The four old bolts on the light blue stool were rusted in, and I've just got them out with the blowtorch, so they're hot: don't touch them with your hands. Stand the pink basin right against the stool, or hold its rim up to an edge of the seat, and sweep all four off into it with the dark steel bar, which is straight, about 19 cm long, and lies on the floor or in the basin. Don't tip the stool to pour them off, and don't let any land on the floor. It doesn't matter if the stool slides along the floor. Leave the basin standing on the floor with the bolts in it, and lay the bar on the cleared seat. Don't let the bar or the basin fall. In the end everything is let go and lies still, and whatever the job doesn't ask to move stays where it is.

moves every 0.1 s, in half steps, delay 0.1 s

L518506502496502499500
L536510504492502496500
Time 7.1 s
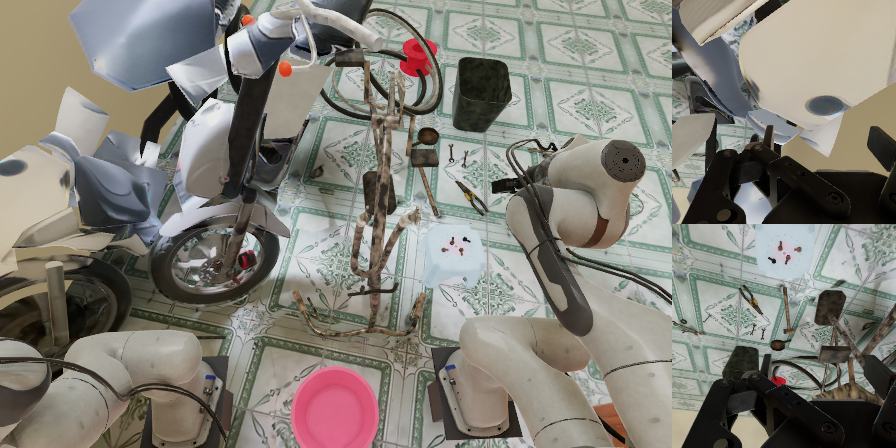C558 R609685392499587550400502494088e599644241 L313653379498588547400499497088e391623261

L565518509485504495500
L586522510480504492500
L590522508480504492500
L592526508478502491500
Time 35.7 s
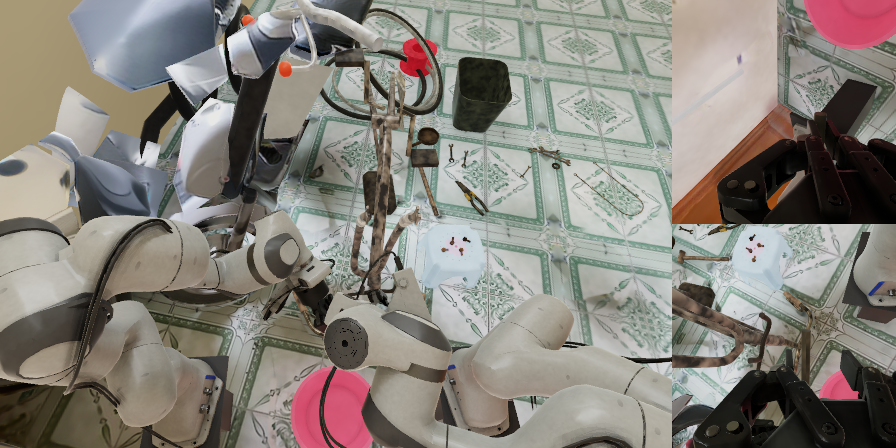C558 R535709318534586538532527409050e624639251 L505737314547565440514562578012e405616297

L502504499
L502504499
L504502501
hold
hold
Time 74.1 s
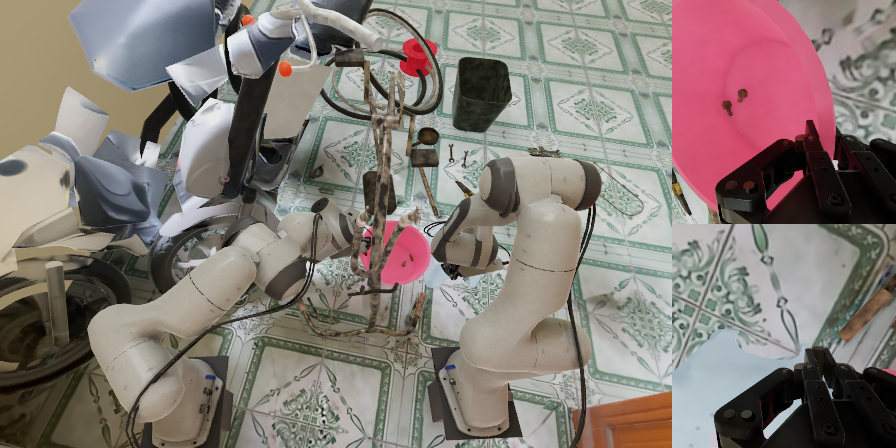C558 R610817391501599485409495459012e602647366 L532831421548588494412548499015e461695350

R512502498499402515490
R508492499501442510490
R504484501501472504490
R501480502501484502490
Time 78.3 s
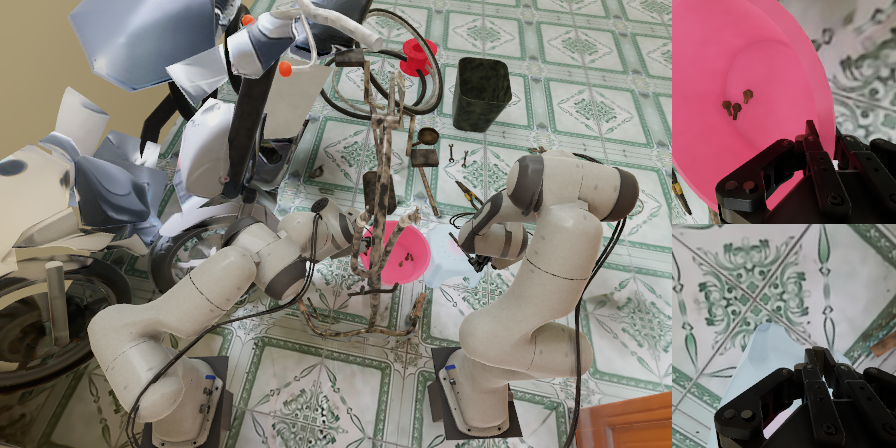C558 R634809396503599486408497460012e612643361 L532831421548588494412548499015e461695350

R573526521501550496490
R562528518499542498490
R550530516499536498490
R529542511500524500490
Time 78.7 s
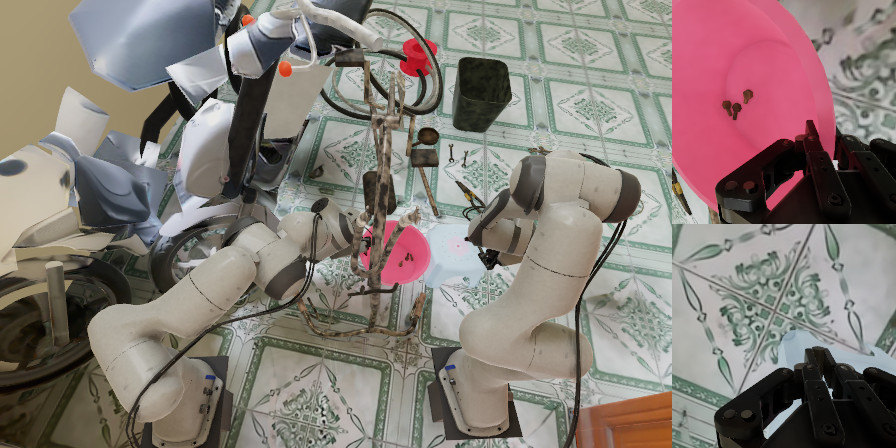C558 R644811399503599485402500480012e615646363 L532831421548588494412548499015e461695350

R513554506500514500490
R503554503501508502490
R499550503501506502490
R480538503503506501490
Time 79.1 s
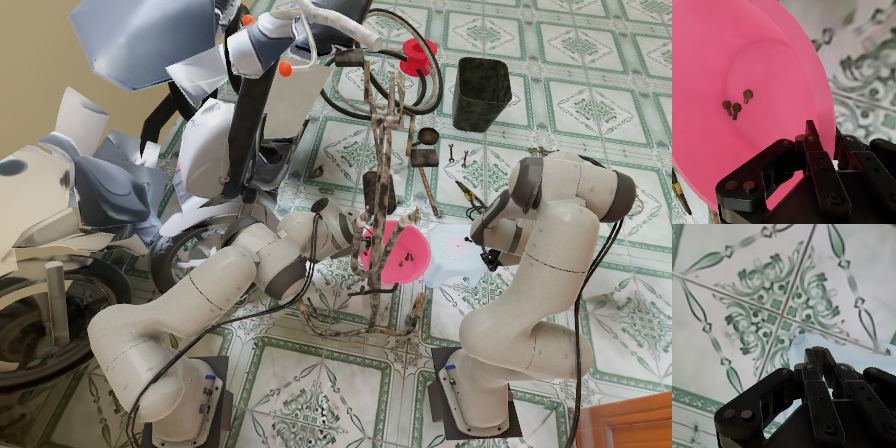C558 R646816399503599483401501484012e616649366 L532831421548588494412548499015e461695350

R460526501503506501490
R435520498
R414518490501504502490
R400516482
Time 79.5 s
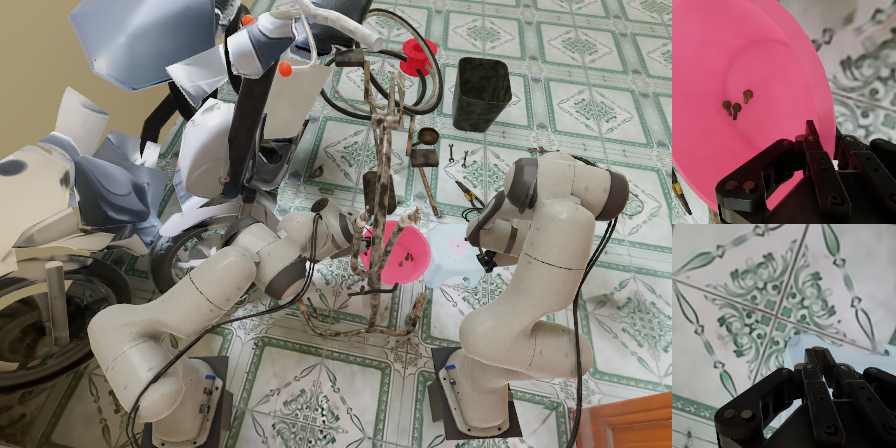C558 R641817399503598482401500486012e614651367 L532831421548588494412548499015e461695350

R396512476
R397510473
R398506470
R427502475
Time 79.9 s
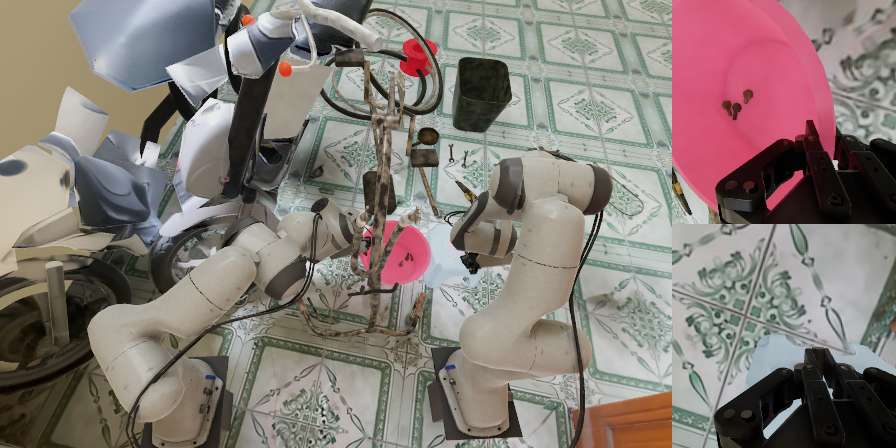C558 R626819397503598481401500485012e607651369 L532831421548588494412548499015e461695350

R434498477504504501490
R443496478504506501490
R444494480505506502490
R456492484505504502490
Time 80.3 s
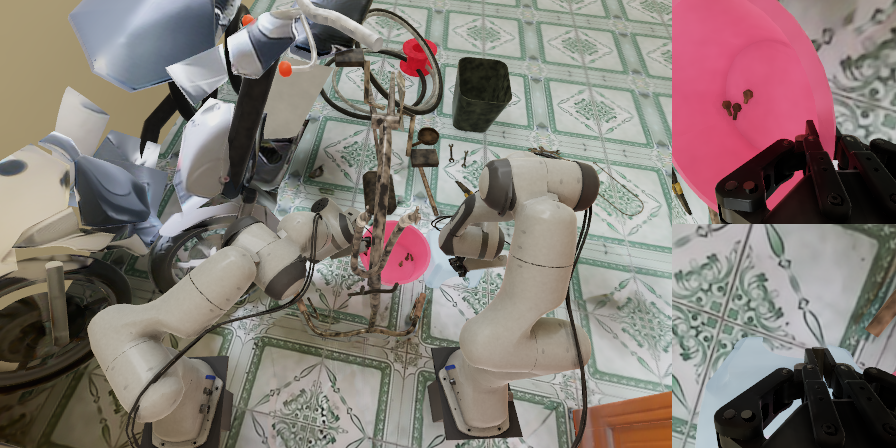C558 R618820395503598480401500486012e602651369 L532831421548588494412548499015e461695350

R470492487504458511490
R484490491503412520490
R493490492503380527490
R499490492502368529490
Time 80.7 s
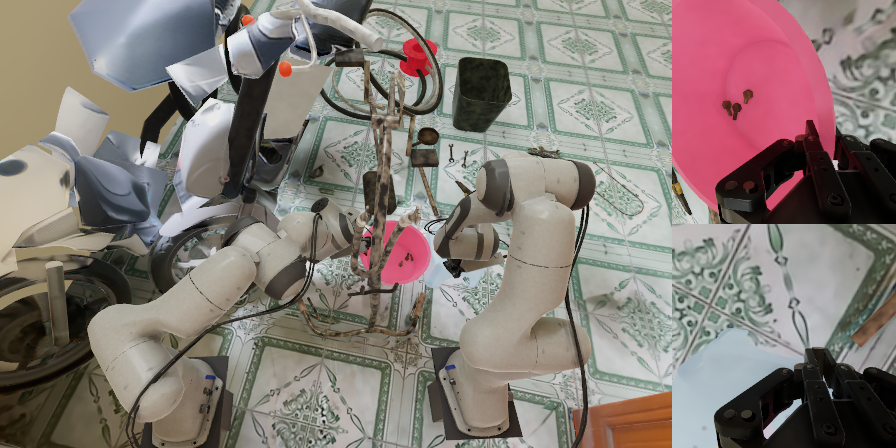C558 R614820394504598479407496463012e601651369 L532831421548588494412548499015e461695350

R500462494504404524490
R496434495506442517490
R492436494506472511490
R488446491505484507490
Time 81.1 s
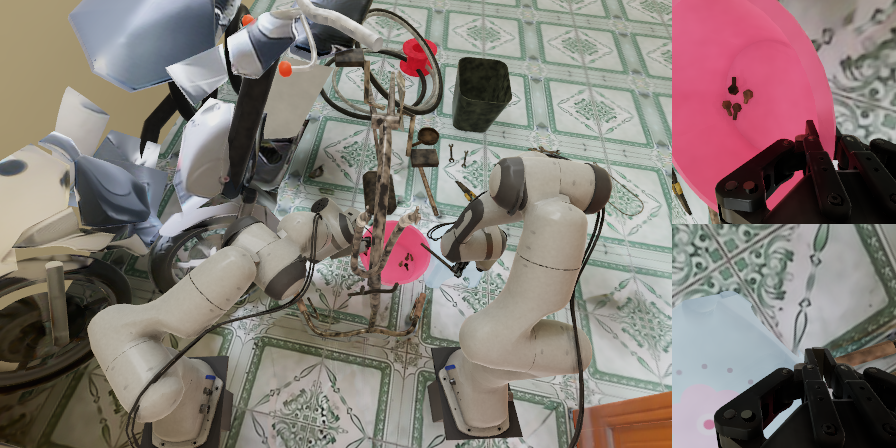C558 R615817395504598481433488427012e607649367 L532831421548588494412548499015e461695350

R486464486502490506490
R488480483500494506490
R490488484500494506490
R491490486500494506490
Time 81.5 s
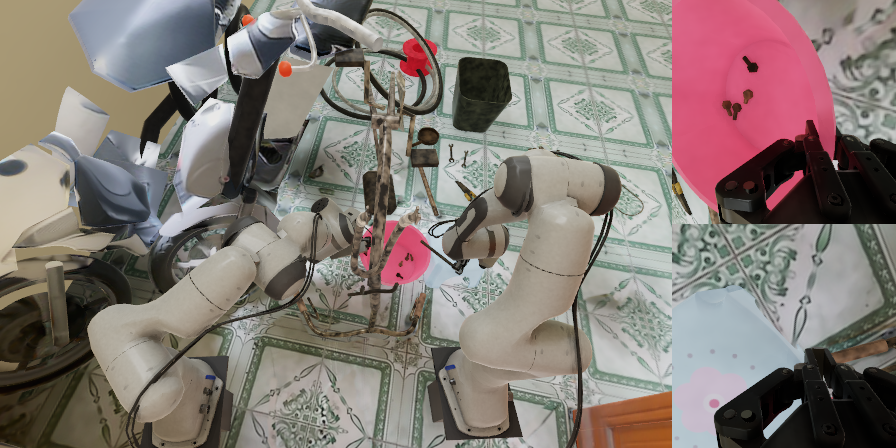C558 R615813395504598482436489424012e607644364 L532831421548588494412548499015e461695350

R494490489
R498490494
R497494499
hold
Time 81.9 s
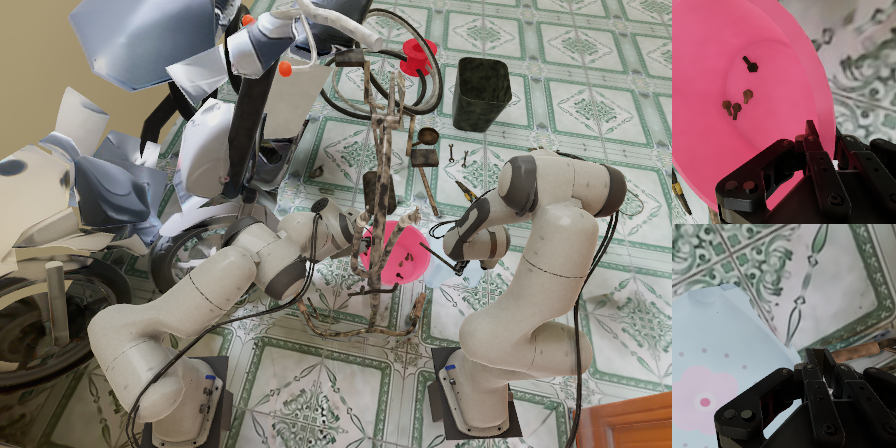C558 R614812393502598482438487423012e608643363 L532831421548588494412548499015e461695350

hold
R497502503
R499504503
R501504502
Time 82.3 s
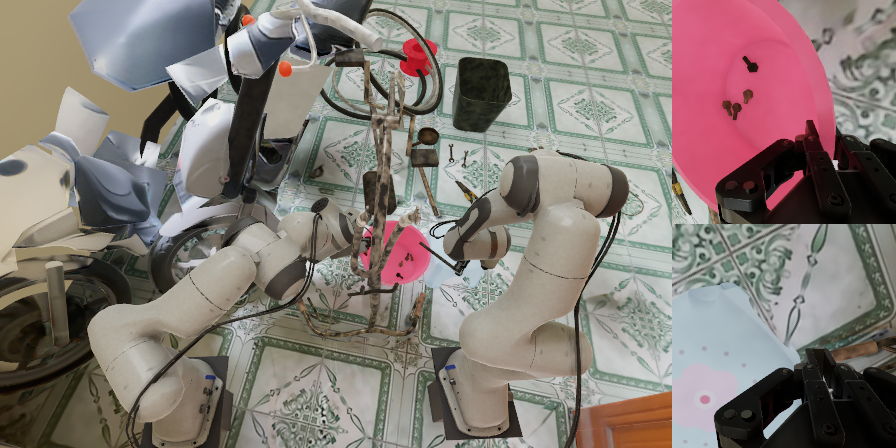C558 R614811393502598482438487423012e609643362 L532831421548588494412548499015e461695350

R501504502
R501504502
R501504502
R499504503
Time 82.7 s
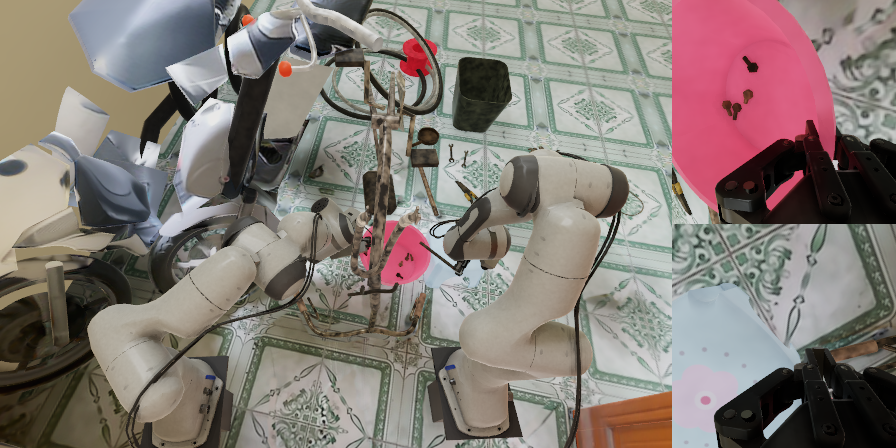C558 R614811393502598482437487423012e609643362 L532831421548588494412548499015e461695350

R499504503
R499504503
R499504503
R499504503
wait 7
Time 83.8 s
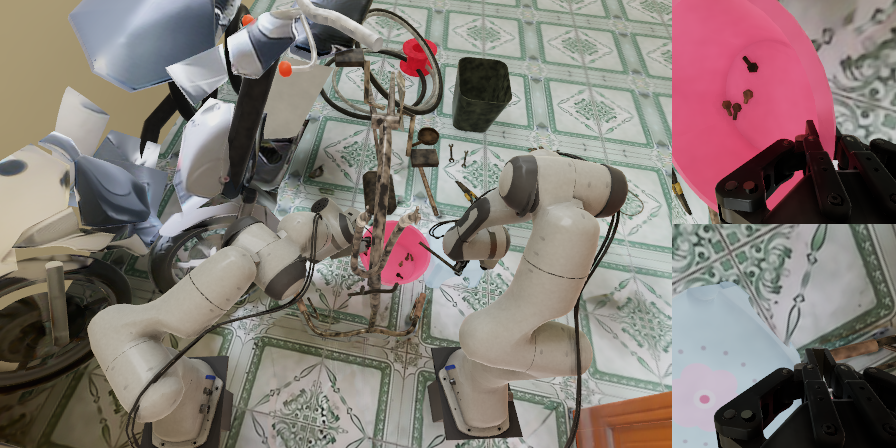C558 R613812393501598482438487423012e608643362 L532831421548588494412548499015e460695350

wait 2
R506500506499510498490 L492504501
R510500509501518496490 L485510501
R514500516501532491490 L483518500
R516500522500542489490 L483524500
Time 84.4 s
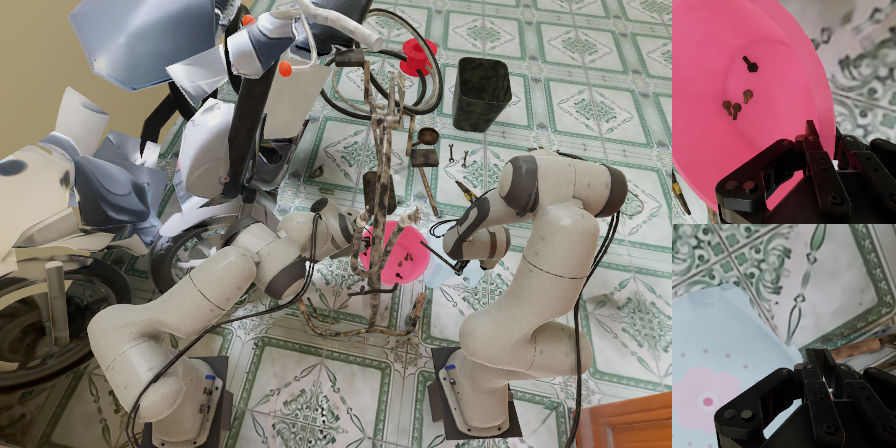C558 R614812394501599483433488427012e608643363 L531832421548588494412548499015e460696350

R516502526500550487490 L489526498
R516502528500556487490 L496526499
R519504529497558486490 L502522499
R521506529495558487490 L504518501
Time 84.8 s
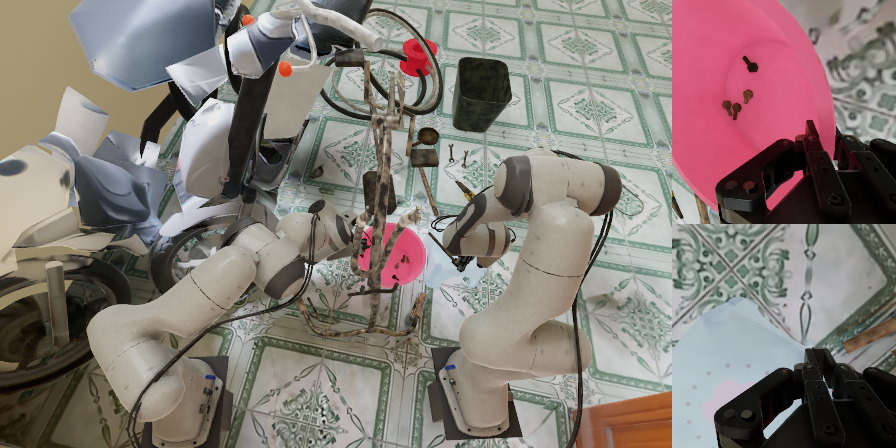C558 R617812398503599485417494445012e606644364 L529835420547588493412547499015e460698351

R520508527492554488490 L505512502
R520510527492550490490 L505508502
R519516525490546491490 L503506501500500500514
R519522525490542491490 L502506499500500500508
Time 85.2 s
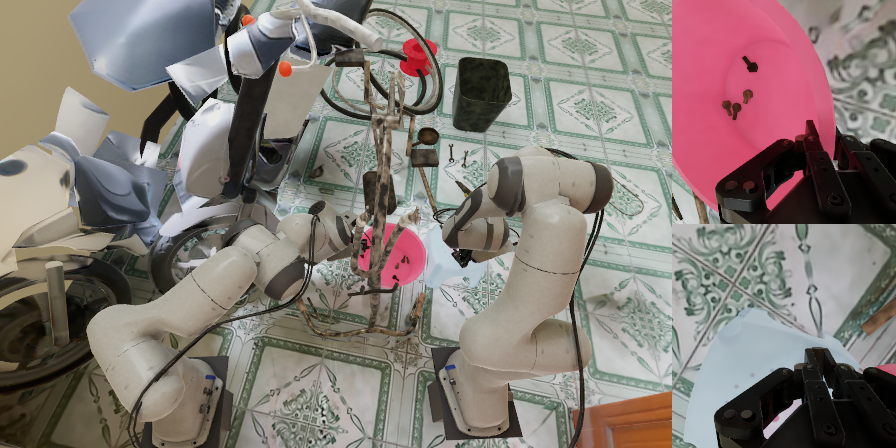C558 R620813403504599484406498467012e604647366 L529836421548588494412548499015e459699351

R516532520491532493490 L500506500500500500526
R512540517492524494490 L496512495500500500517
R507536508492516496490 L493516492498500501530
R505528502493512498490 L493514492498500501520
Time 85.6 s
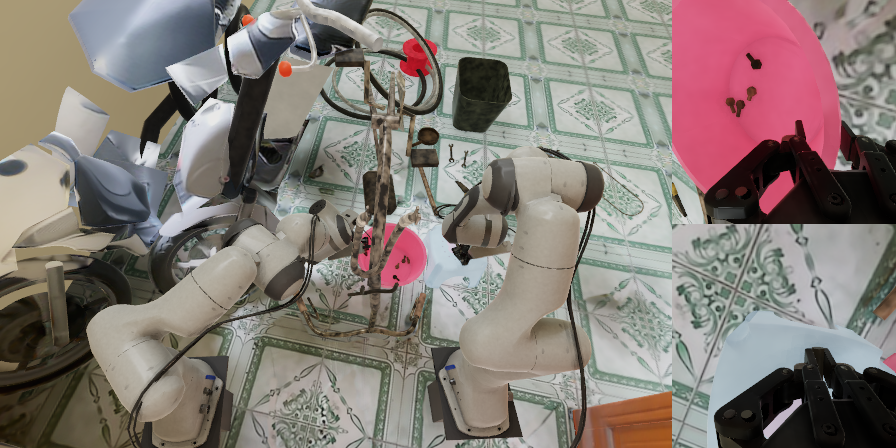C558 R622817406504598482402500478012e604650369 L530835422548587494413548499045e459700351

R502516499493508498490 L492510494498500501512
R500506500494506500490 L495502498
R499502498496506499514 L487482500
R499502496494506500507 L482464502
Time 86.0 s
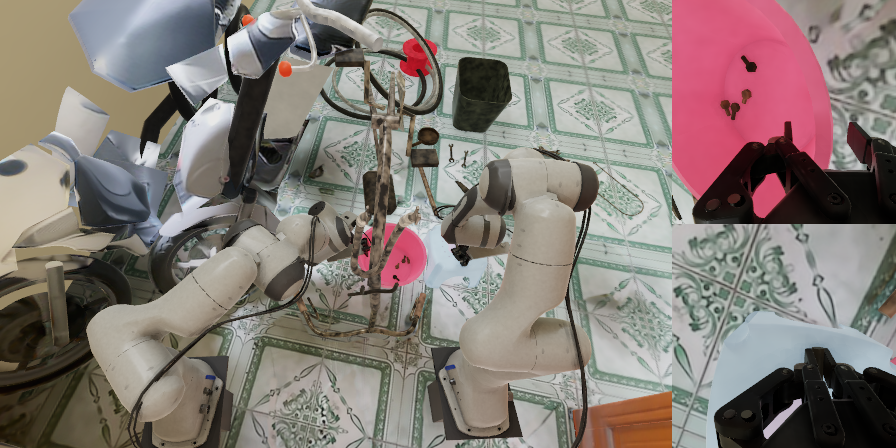C558 R623819406504598482402500479012e604653370 L529837421548587494412548499056e459700351

R501496496494506500524 L469438503
R501492496494506500516 L458414500
R501488496496504499514 L449400493
R501454496497502499505 L438378488
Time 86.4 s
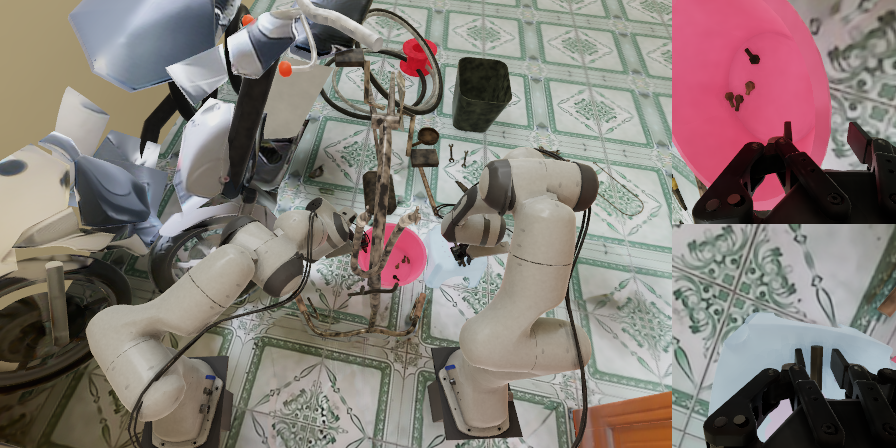C558 R623819406504598480402500481034e604652370 L528832424549587495413549499057e458695352

R500418494 L428362483
R497402492 L434384477
R496400489 L445410471
R493412481 L456442467495502504500
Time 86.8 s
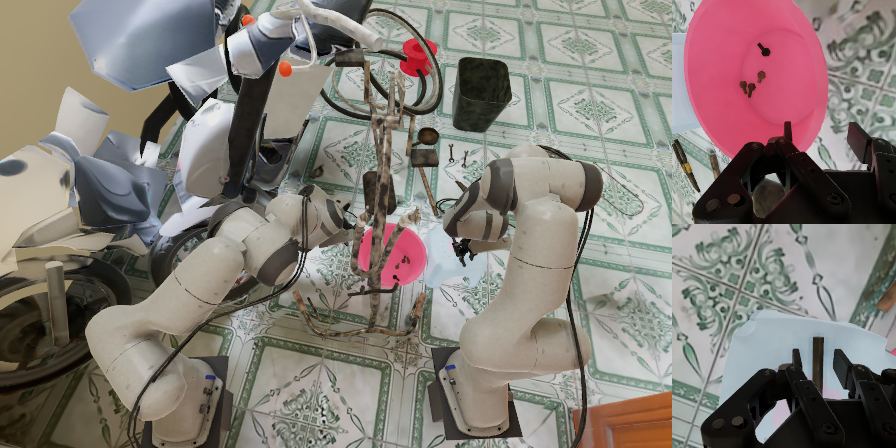C558 R623811409504598480402500482036e603648367 L522815427550587496413550499057e456681352

R495430474 L464464466496502506500
R496444472 L470474470498502505500
R498454471 L474476475
R499458473 L476476479
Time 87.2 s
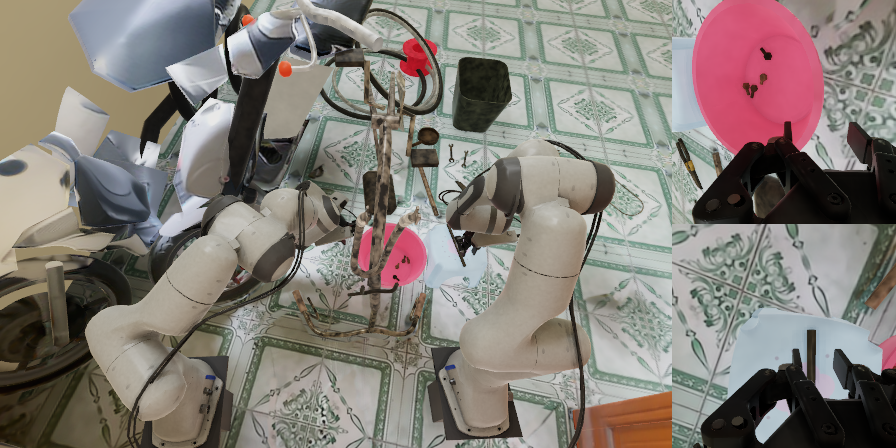C558 R623804409503598481402500482036e602643362 L520813425550587495413550498057e455676351

R499460475 L478474480
R498460477 L479474482
R498462477 L479476482
R500468477 L479478484
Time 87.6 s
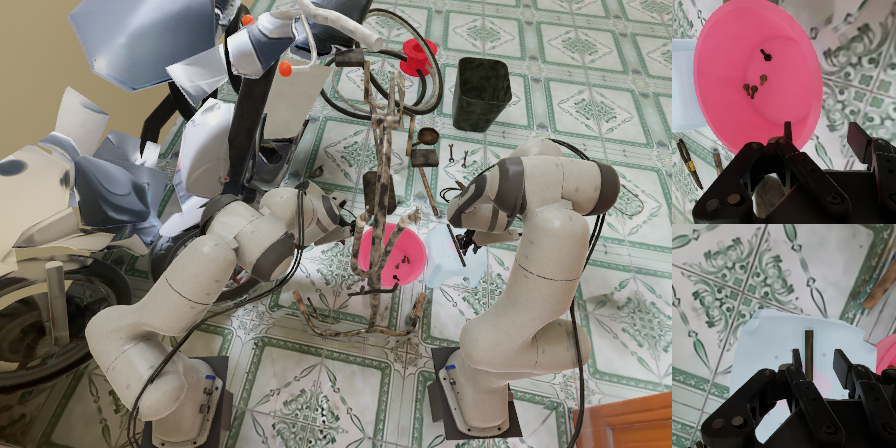C558 R623801409503598480402499482036e602640360 L519812425550587495413550499057e455675351

R500472477 L479480484
R500478477 L479482484
R500480477 L479482484
R501480478 L479482484
